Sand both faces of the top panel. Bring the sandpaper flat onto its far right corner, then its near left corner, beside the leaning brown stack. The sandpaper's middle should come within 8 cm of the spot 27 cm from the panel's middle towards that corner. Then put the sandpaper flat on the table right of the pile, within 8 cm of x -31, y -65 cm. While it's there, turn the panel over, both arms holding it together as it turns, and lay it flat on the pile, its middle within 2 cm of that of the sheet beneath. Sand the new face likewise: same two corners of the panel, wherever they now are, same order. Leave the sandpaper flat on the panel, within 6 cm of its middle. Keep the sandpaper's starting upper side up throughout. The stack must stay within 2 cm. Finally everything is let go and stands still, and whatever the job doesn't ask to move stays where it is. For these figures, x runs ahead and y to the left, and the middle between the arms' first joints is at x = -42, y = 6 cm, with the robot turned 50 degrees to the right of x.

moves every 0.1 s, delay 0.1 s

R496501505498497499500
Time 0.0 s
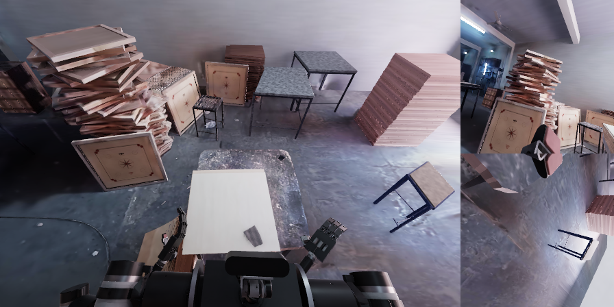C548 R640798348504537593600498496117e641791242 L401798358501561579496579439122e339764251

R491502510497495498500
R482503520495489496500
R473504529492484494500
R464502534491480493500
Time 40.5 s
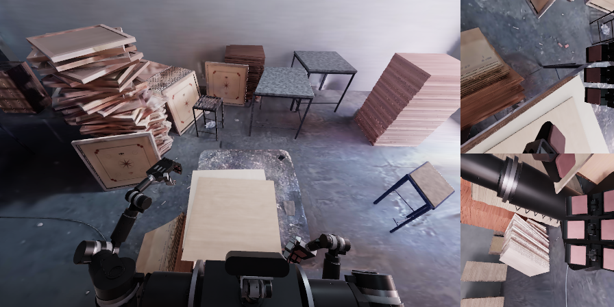C548 R588814315407535510524580445040e631791268 L406765433592539505523459412080e347757314

R517494520518494499506
R510492531524492499505
R505490538528491498507
R503488542530490497506
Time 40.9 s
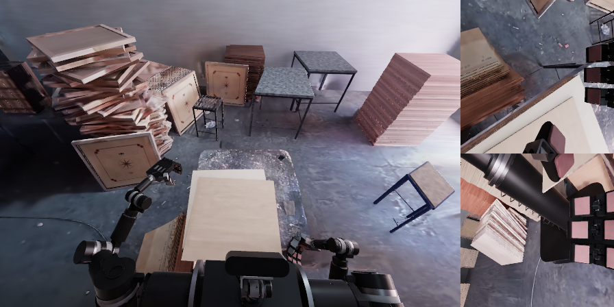C548 R595811326406534511530592475051e637791265 L406765433592539505523459412080e347757314

R503487543530491495508
R503486544531492494506
R501485542531493492510
R500486540530494491508
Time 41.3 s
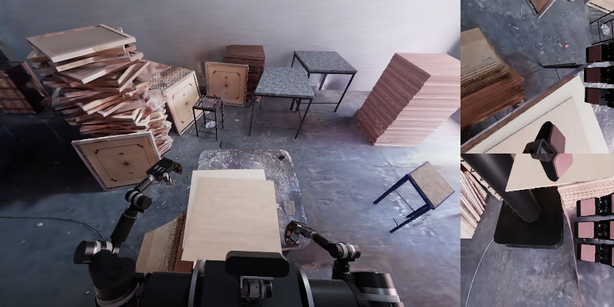C548 R597805345408536515539589524064e640791259 L406765433592539505523459412080e347757314

R492486532530495491512e511497472
R486486525529495490509
R475491508526495490512
R466495496523495492509
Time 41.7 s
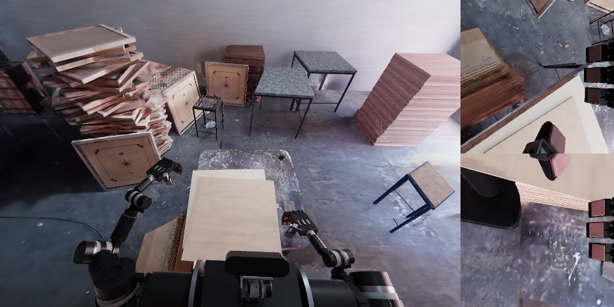C548 R593799359413541526548561563082e642789247 L406765433592539505523459412080e347757314

R458501478517494493511
R454506467513494493508
R452508458510493493509
R452510453507492493506
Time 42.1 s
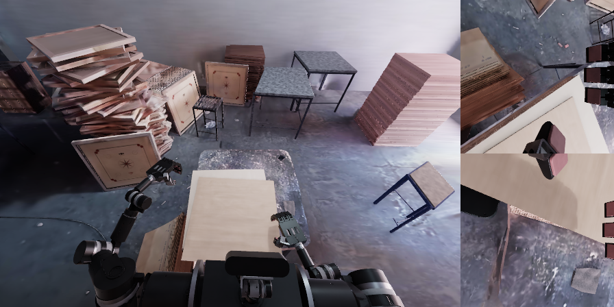C548 R576799351416544530548536580099e636785227 L406765433592539505523459412080e347757314

R453511449505491493508
R455511447504491493506
R457511448503491493511
R459511450502490493508
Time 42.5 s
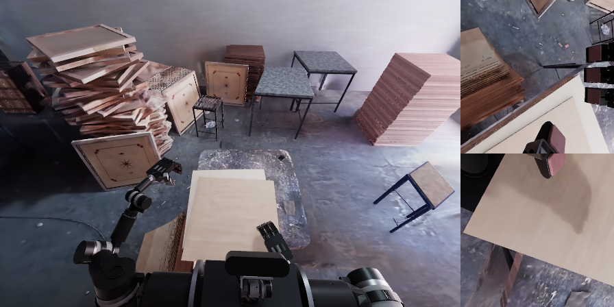C548 R556803330418552524541524588112e630777210 L406765433592539505523459412080e347757314

R469513461502492495500
R478516471501495496500
R488516487500497498500
R494514499
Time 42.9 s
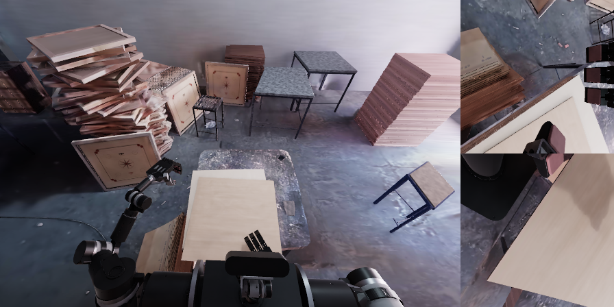C548 R544809316420557517533520592117e626771202 L406765433592539505523459412080e347757314

R498510509
R499505514
R499501519501499499500
R499500521
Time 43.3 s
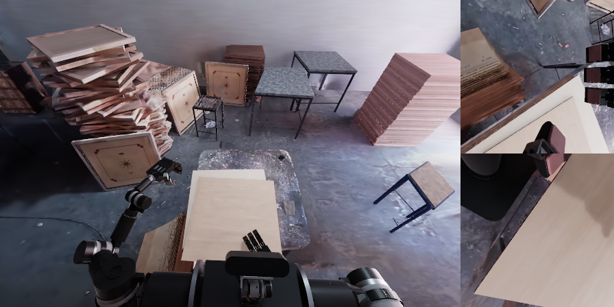C548 R543813320420557516532520593117e627774207 L406765433592539505523459412080e347757314

R498499524501498500500
R498499526
R498499528500498499500
R498499527
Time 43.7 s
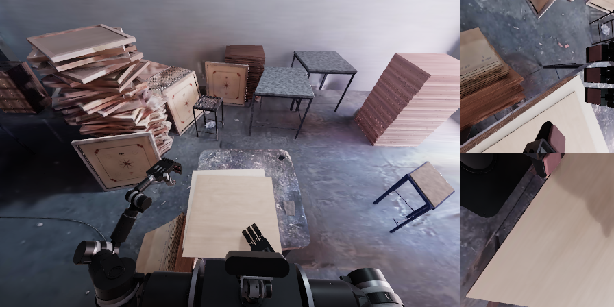C548 R542813330419557514530520593117e629782219 L406765433592539505523459412080e347757314

R498498526501498500500
R497499524e508513535
R498499522501498500500
R499498520
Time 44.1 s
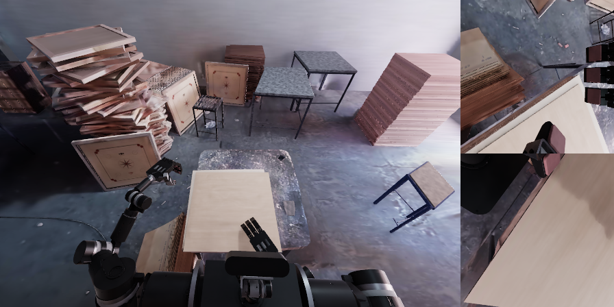C548 R541813340419557512528520594117e631788233 L406765433592539505523459412080e347757314

R499499515e501505518
R499499512500499499500
R499500508
R499500505
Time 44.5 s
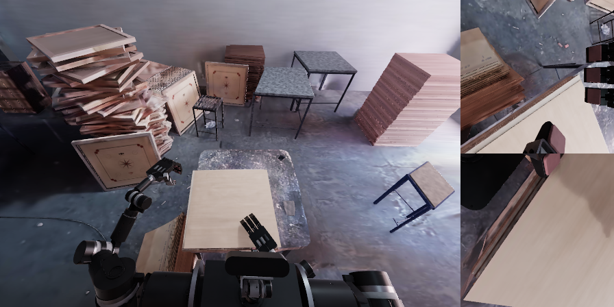C548 R541812346419558511527519594117e633791241 L406765433592539505523459412080e347757314

hold
hold
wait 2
R501498499
R502496497
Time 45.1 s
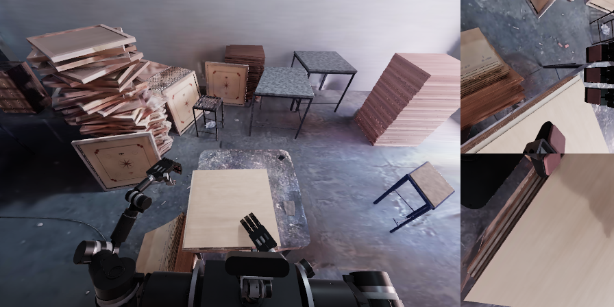C548 R541812347419558511527519594117e634791243 L406765433592539505523459412080e347757314

R504488496
R505482495
R511480507
R516480519
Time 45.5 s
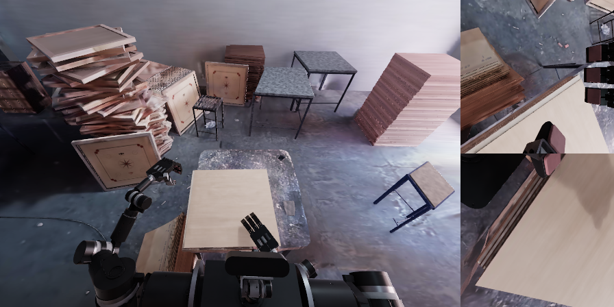C548 R543807346419558511526520594117e635791244 L406765433592539505523459412080e347757314

R524486536501502500500
R530493548501503500500
R534498554500503500500
R534499556500503500500
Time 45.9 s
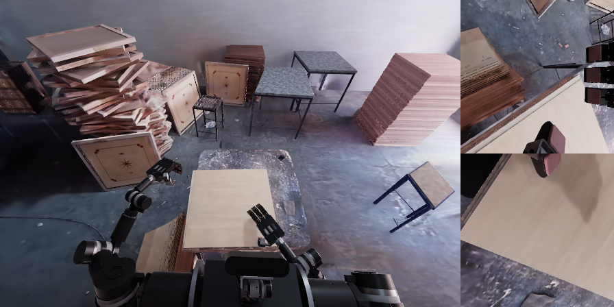C548 R554803361419557513529520594117e644792259 L406765433592539505523459412080e347757314

R535499558501503500500
R535499558501503500500e532486549
R535500557500503499500e531483549
R536500558501503498500
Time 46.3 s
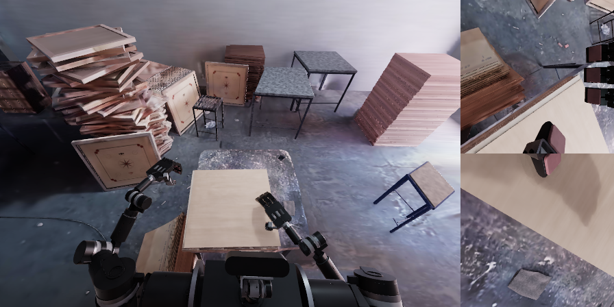C548 R569803385419557516533520592117e656788278 L406765433592539505523459412080e347757314

R535499558
R535499557500503500500
R533501553500503500500
R529504547501502500500
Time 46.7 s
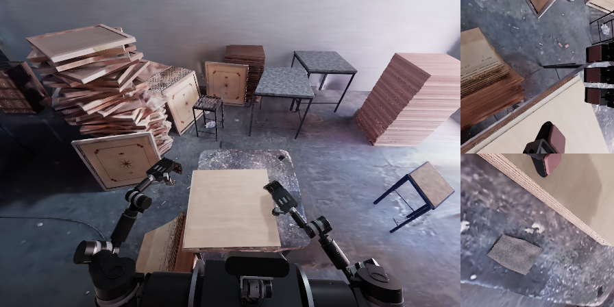C548 R584803408420557519536520591117e666779295 L406765433592539505523459412080e347757314

R522510535501502499500
R514515523
R503516511
R497515505
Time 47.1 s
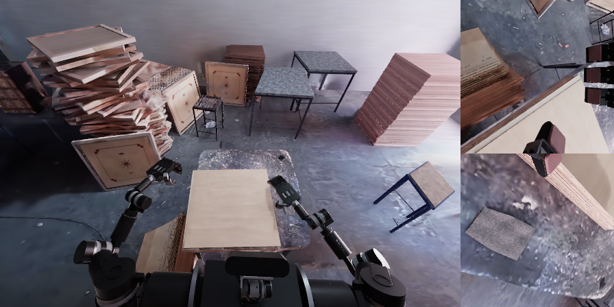C548 R592808421421558522538518590117e670774304 L406765433592539505523459412080e347757314

R490511504
R487506506
R485502506
R485500506
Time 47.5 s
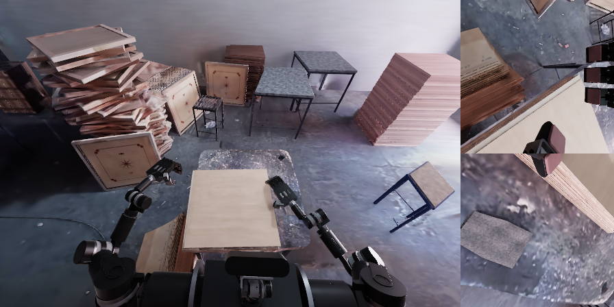C548 R588812423421558522538519590117e666775305 L406765433592539505523459412080e347757314

R489500504e495497509
R493500502e499496508
R498499502
hold
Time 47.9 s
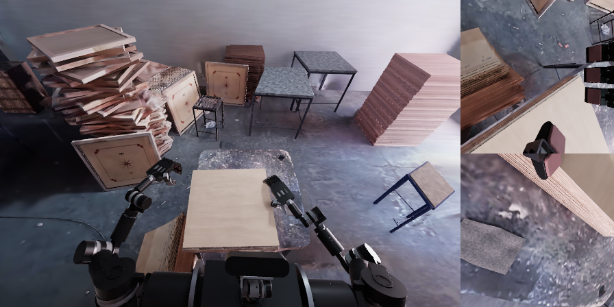C548 R585812425421558522539519590117e663774308 L406765433592539505523459412080e347757314

hold
hold
R502499500e505496503
R505498500e507495502
R514497497500501499500
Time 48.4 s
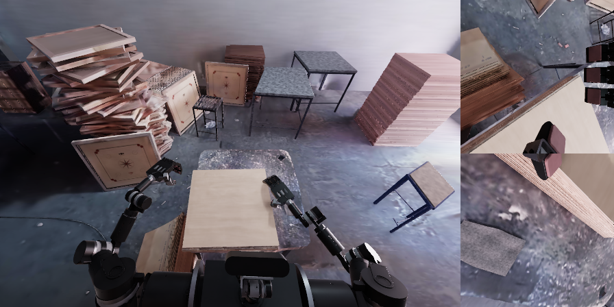C548 R585812425421557521538519590117e664774308 L406765433592539505523459412080e347757314

R519497493500503500500
R529497486500507500500e504515468
R536497479500510500500e500521457
R539498474500513502500
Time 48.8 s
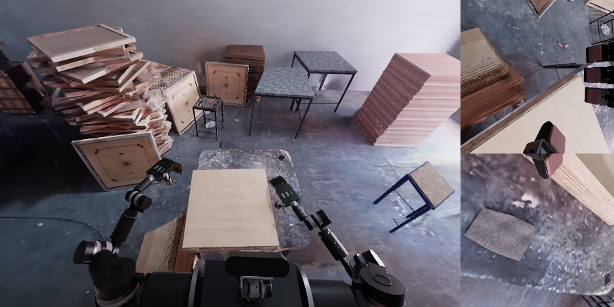C548 R594810420423558527545518587117e666777300 L406765433592539505523459412080e347757314

R541499473501514501500
R539502472500513501500e495515453
R537503473500512500500e496510458
R530512480500509499500
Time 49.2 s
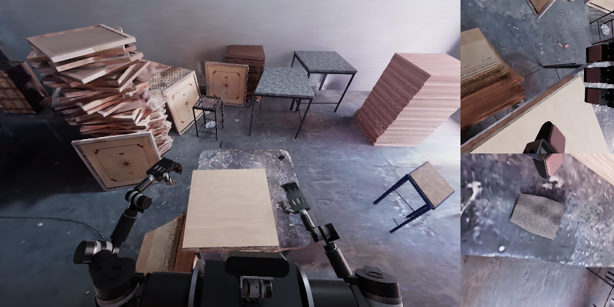C548 R611809409429557542561518577117e663785280 L406765433592539505523459412080e347757314

R522522484500507500500
R513527491500504500500
R505530495
R502523498
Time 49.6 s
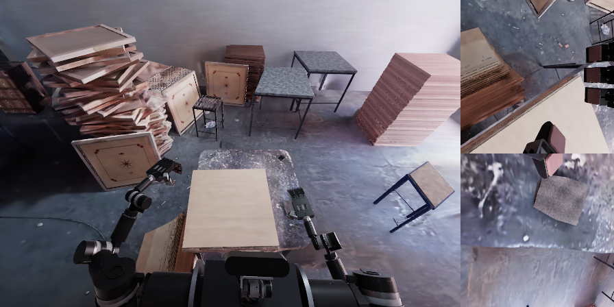C548 R619818403433557548567517572117e658788269 L406765433592539505523459412080e347757314

R501516499
R500507500
hold
hold
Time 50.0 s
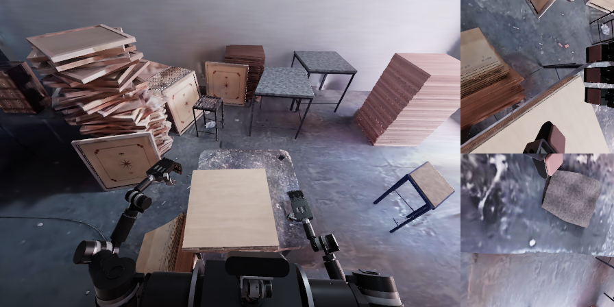C548 R619824403434557548567518572117e655789267 L406765433592539505523459412080e347757314

hold
R500503500
R500507499
R500513499500499500491
R500517499500498500491
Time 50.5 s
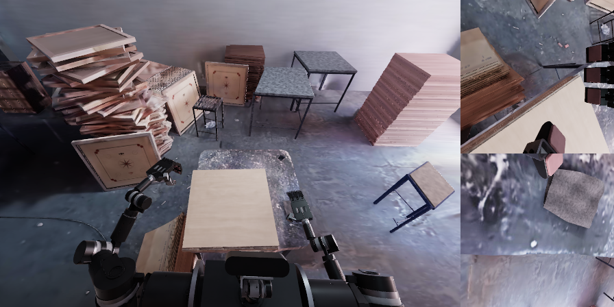C548 R619826403433557548567517572112e654789266 L406765433592539505523459412080e347757314

R501515498
R501512499
R500507500500500500495
R500504500500500501495
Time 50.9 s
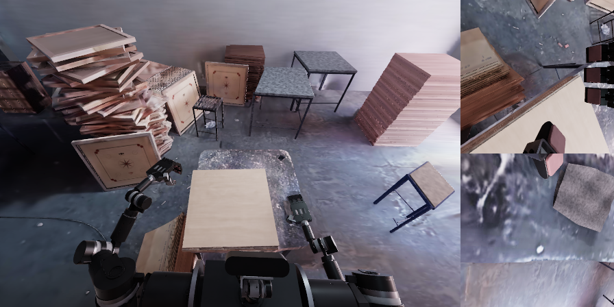C548 R619831403433557547566517573105e653790265 L406765433592539505523459412080e347757314

R500502500500500501492
R500500500500500500492
hold
hold
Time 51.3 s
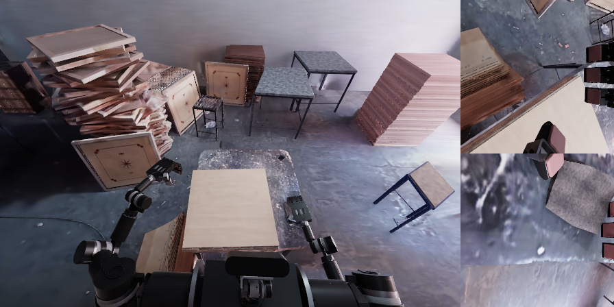C548 R619832403432556547566518573095e653790265 L406765433592539505523459412080e347757314

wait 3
R500499500
R500495500
R500491500
R500492500
R500494500
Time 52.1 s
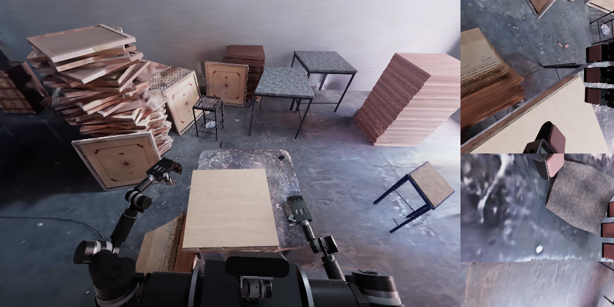C548 R619830402432556547566518573095e654789266 L406765433592539505523459412080e347757314

R500497500
hold
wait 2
R501494500
R501489500
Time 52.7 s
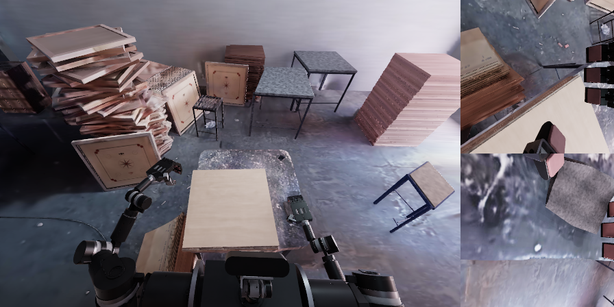C548 R619828402432556547566518573095e655789266 L406765433592539505523459412080e347757314

R500477500
R498468499
R491460498500499499500
R484455496
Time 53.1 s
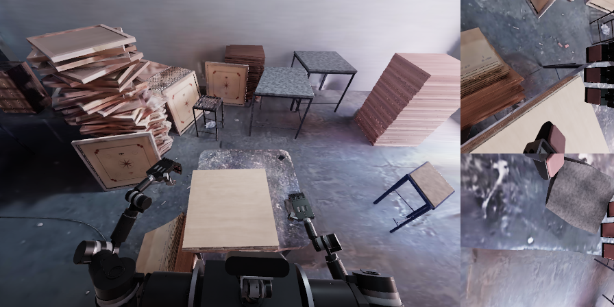C548 R618818402432557547566518573095e659788268 L406765433592539505523459412080e347757314

R471462492501496499500
R462473488501494499500
R454487485500492500500
R448496483500490500500e497501511
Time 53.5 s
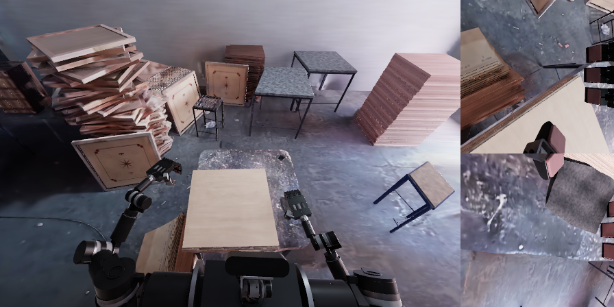C548 R605804398430558543561517577095e661787273 L406765433592539505523459412080e347757314

R445502482500488500500e497500512
R445505482500488499500
R445506481500488500500
R444506481500488501500
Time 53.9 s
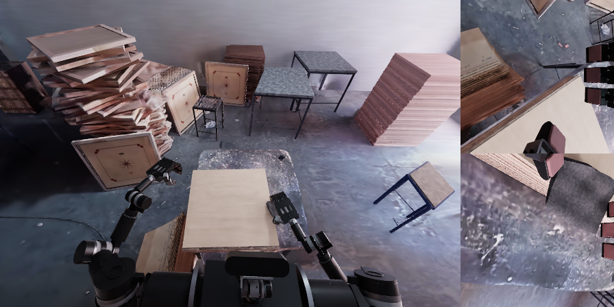C548 R582805391424558530547517587095e657788277 L406765433592539505523459412080e347757314

R444506482500488500500
R444504481500488500500e486500520
R444503481500489500500
R444502483500489499500
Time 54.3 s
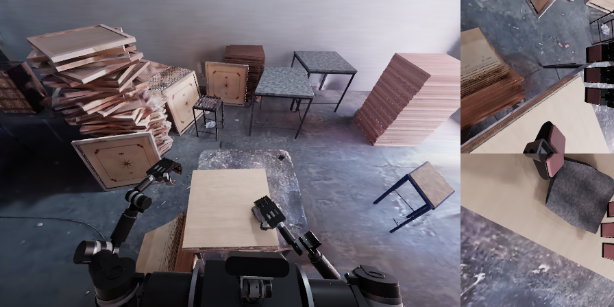C548 R557808383420558516531517593095e652788283 L406765433592539505523459412080e347757314

R442500482499489500500
R443500482500489500500
R443500482500489500500
R443500482500490500500
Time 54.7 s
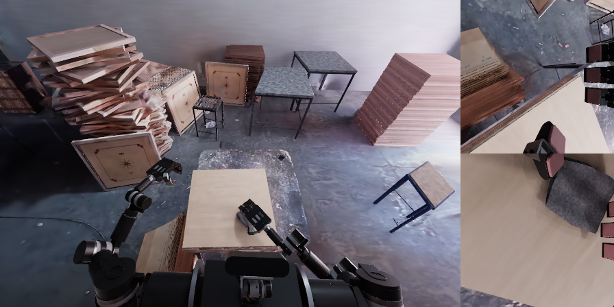C548 R533808376419558502516518597095e642788292 L406765433592539505523459412080e347757314

R442500482500490501500
R441500482500490501500e467493521
R442500482500491500500
R442500482500491499500
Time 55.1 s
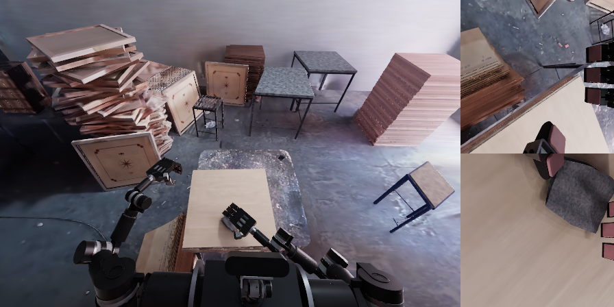C548 R508809370419558490501518598095e628786300 L406765433592539505523459412080e347757314

R443500482500492500500
R445500482500492500500
R450501483500493500500
R456501486500494500500
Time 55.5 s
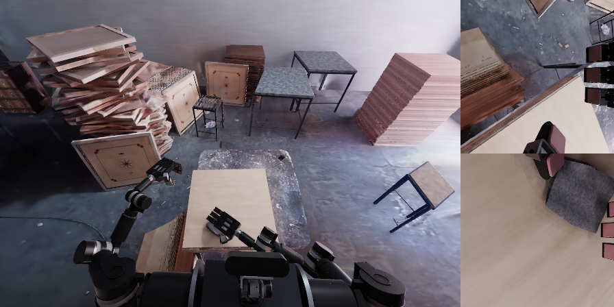C548 R484810363421558481489518598095e612781306 L406765433592539505523459412080e347757314

R465503488500496500500
R472503491500497500500e475494495
R481505494
R488505496500498501500
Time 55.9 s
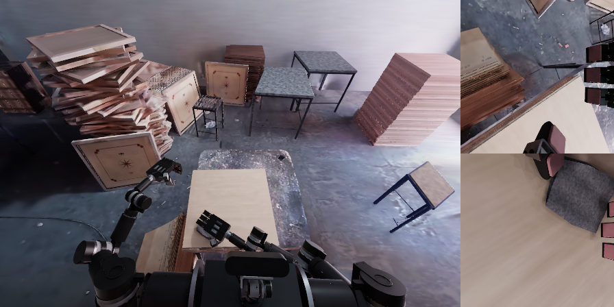C548 R471811359422558476484518597095e601778306 L406765433592539505523459412080e347757314

R494504498
R499504499
R500503499
hold
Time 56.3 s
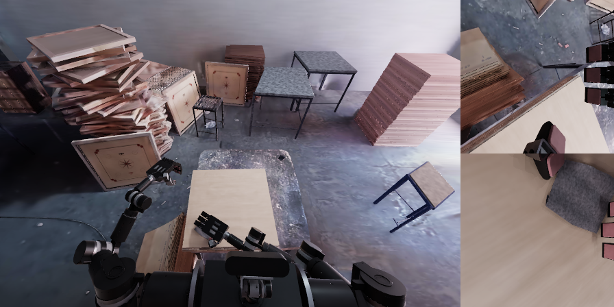C548 R468812358422558475482517597095e599778305 L406765433592539505523459412080e347757314

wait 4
R500500500
R500499500
R503496503
R505494504500501499500
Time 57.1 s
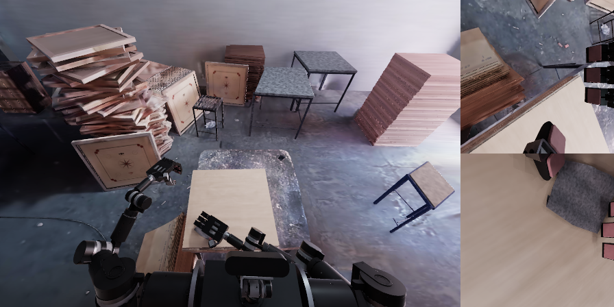C548 R468812358422558475482518597095e599778306 L406765433592539505523459412080e347757314

R512493512500503500500
R518493520500504500500
R528496530500506500500
R535496537500508500500e519505501
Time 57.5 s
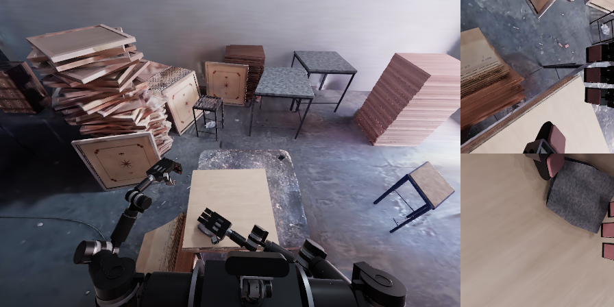C548 R475810364421558479487518598095e603778308 L406765433592539505523459412080e347757314

R540499542500509500500
R540500544499509501500
R542500546500510500500
R542499546500510500500
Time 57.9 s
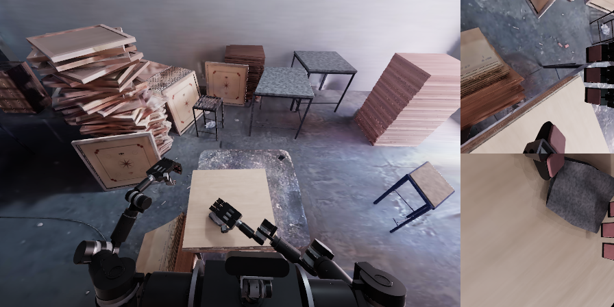C548 R492809382419558489500518598095e611779309 L406765433592539505523459412080e347757314

R541499545500509500500
R541499546501510500500
R541499545500510500500
R541500544500509500500e515494513
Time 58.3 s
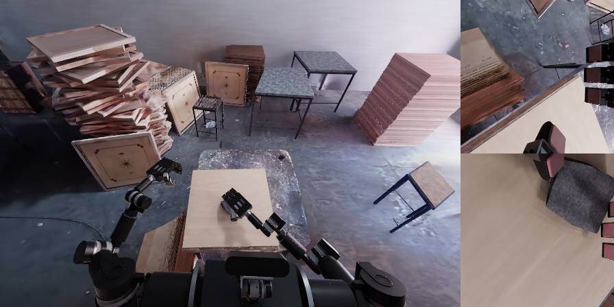C548 R510808401419558501514517597095e618779311 L406765433592539505523459412080e347757314

R542499546500509500500
R542499547501509499500
R541499547501509500500
R541499546500509500500
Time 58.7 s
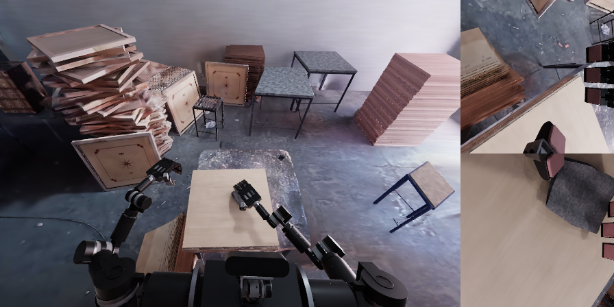C548 R528808420419558512527517595095e623776316 L406765433592539505523459412080e347757314

R539499544500509500500
R537499542500508500500
R532501536500507500500
R529501533500506500500
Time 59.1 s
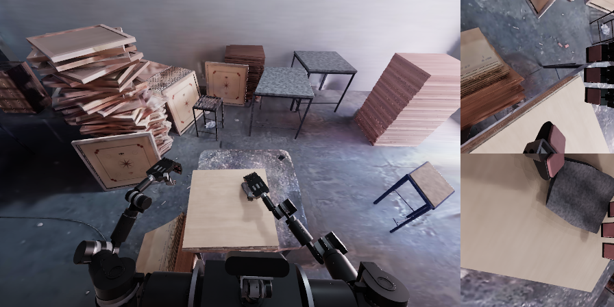C548 R545808437422558522539517591095e625772322 L406765433592539505523459412080e347757314

R522502525500504500500
R517503519500503500500
R510505511
R505504506500502500500
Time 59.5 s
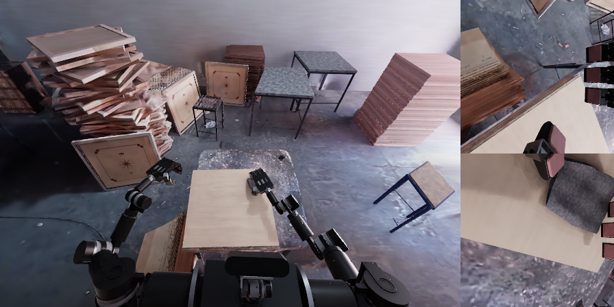C548 R554810447423558527544517588095e624769325 L406765433592539505523459412080e347757314

R502504503
R500504501
R500502500
R500502500
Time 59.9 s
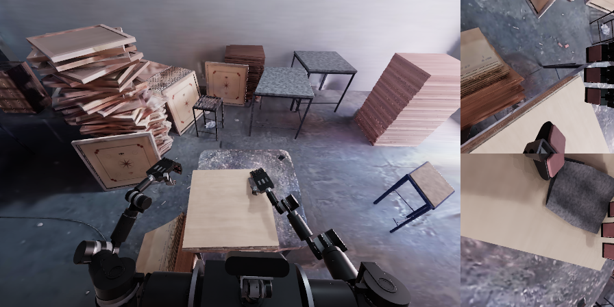C548 R555811448423558528545517588095e623769325 L406765433592539505523459412080e347757314

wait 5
R500501500
hold
R500502500
hold
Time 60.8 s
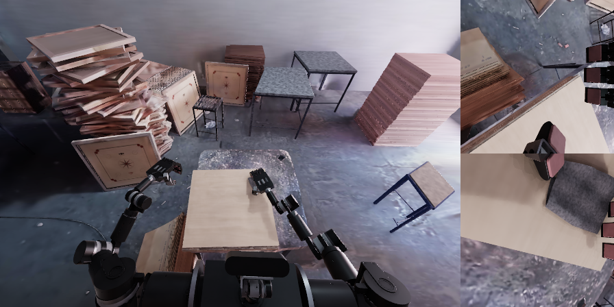C548 R555811448423558528545517588095e622769325 L406765433592539505523459412080e347757314

hold
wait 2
R500499499
R500498499
R498496498
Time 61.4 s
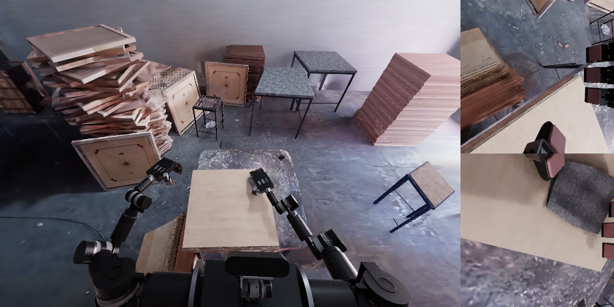C548 R554811448423558528545517588095e622769325 L406765433592539505523459412080e347757314

R497494498500499500500
R491493493500498500500
R487492489501497499500
R477494479501495500500
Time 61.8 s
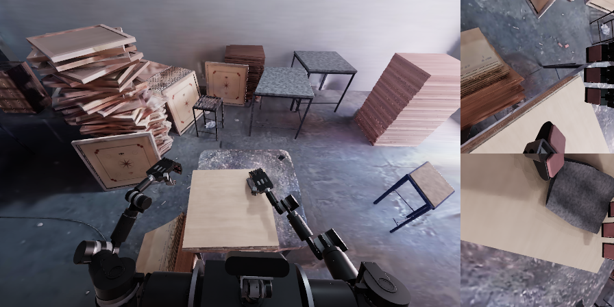C548 R552809446423558526543517588095e623769325 L406765433592539505523459412080e347757314

R469496472500494500500
R462499465499493500500
R457499460500492500500
R456501459500491500500
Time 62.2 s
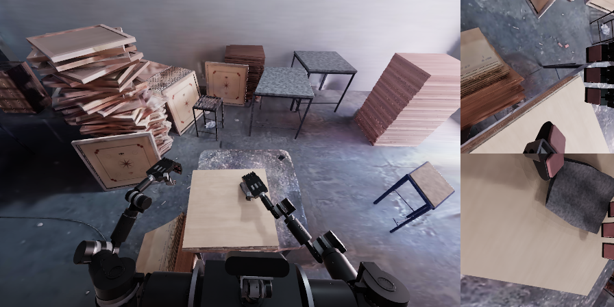C548 R538808434421558519535517592095e622772322 L406765433592539505523459412080e347757314

R455502459500491500500
R459502463500492500500
R462502465500492500500
R468503471500494500500
